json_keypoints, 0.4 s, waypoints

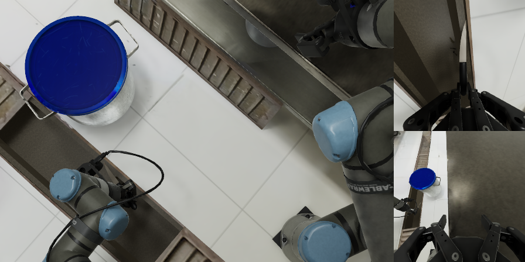R 377 -433 568, 48 -2 -88, -1 -100 2, 87. L 426 89 38, -31 -19 -93, -6 -98 21, 18. Camera 282 -38 1436, 11 -11 -99, -69 -73 0
{"right": {"points": [319.7, -430.0, 673.3, 377.4, -378.9, 566.8, 376.8, -486.2, 569.1]}, "left": {"points": [462.2, 111.9, 149.6, 424.5, 70.5, 41.8, 426.6, 108.1, 33.5]}}

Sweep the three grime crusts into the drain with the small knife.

{"left": {"points": [457.0, 9.9, 149.5, 433.8, -3.9, 32.1, 432.8, 16.3, 31.7]}}
